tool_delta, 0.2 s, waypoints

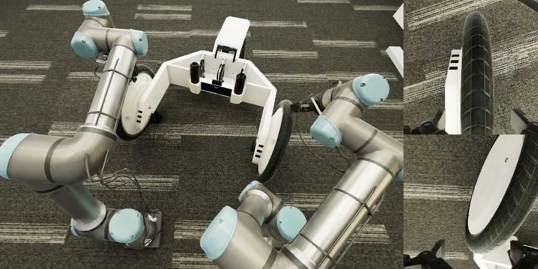R 396 646 485, -4 89 46, -100 -2 -4, 88. L -337 693 693, 3 100 -1, -95 3 32, 88. Camera 1076, 1 86 50, 100 -1 0

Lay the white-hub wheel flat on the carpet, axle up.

L501500510500500500500
